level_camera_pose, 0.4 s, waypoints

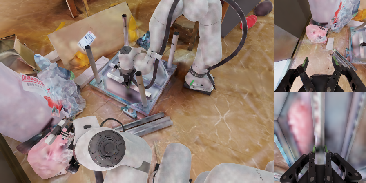R -65 987 700, 0 100 -1, 51 1 86, 32. L -210 612 146, -46 87 20, 40 0 92, 85. Camera 1024, 0 84 54, 100 0 0
R484747425500600499551501586032 L447653287454587520540500592085

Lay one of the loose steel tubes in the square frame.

R480749424500600500550500586000
